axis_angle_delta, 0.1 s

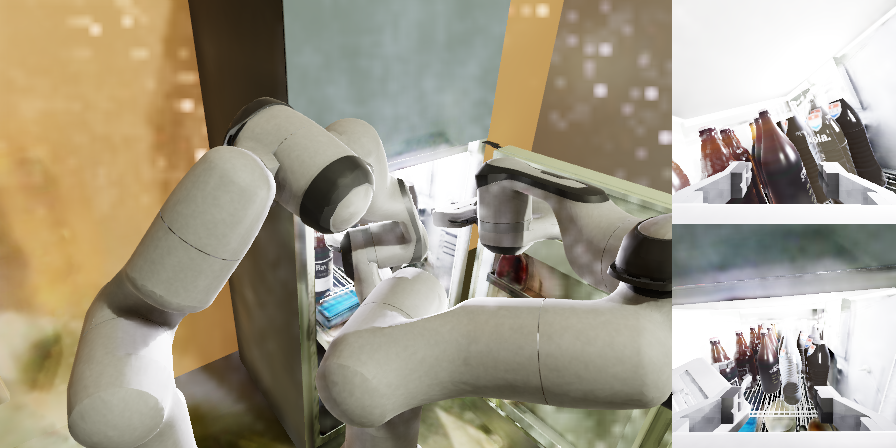R 494 -402 277, 78 55 -28, 56 -83 -8, 59. L 561 -205 190, 100 1 6, 3 -94 -35, 59. Camera -434 -70 745, 88 -6 -47, -7 -100 0

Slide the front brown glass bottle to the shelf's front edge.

right position: 0.0 0.0 0.0; gripper: 5.9
left position: 2.0 -0.1 2.8; rotation: 0.90 -0.36 -0.24 10.0; gripper: 5.8
